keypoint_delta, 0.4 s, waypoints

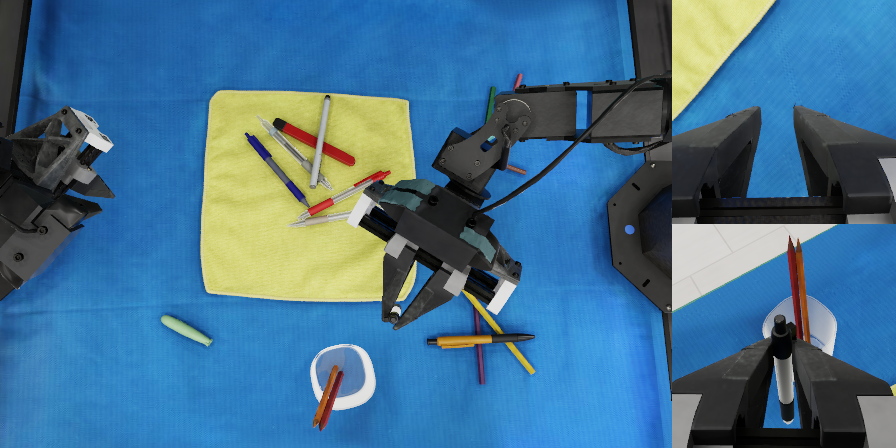R 65 560 42, -42 57 -71, -84 6 54, 8. L -247 624 166, 37 93 -1, -69 27 -67, 17. Camera 791, 1 98 22, 100 -2 0

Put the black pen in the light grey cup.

R459501441495500503508499495 L500500500497501497503499503
